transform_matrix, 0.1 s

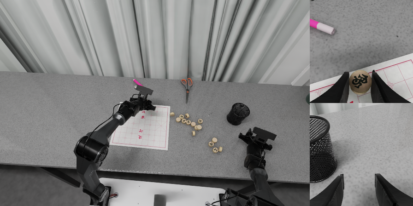R 301 -433 78, 84 -34 -43, -38 -92 0, 38. L 456 117 76, 66 -26 -71, -36 -93 0, 25. Camera -116 43 905, 56 3 -82, 6 -100 0
right matrix: 0.393 -0.381 0.837 0.301 -0.167 -0.924 -0.343 -0.433 0.904 -0.005 -0.427 0.078; gripper: 0.038
left matrix: 0.660 -0.363 0.657 0.456 -0.258 -0.932 -0.256 0.117 0.705 0.000 -0.709 0.076; gripper: 0.025

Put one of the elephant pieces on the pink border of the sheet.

right matrix: 0.393 -0.382 0.837 0.301 -0.167 -0.924 -0.343 -0.433 0.904 -0.005 -0.427 0.078; gripper: 0.037
left matrix: 0.744 -0.145 0.652 0.436 -0.109 -0.989 -0.095 0.229 0.659 0.000 -0.752 0.053; gripper: 0.018
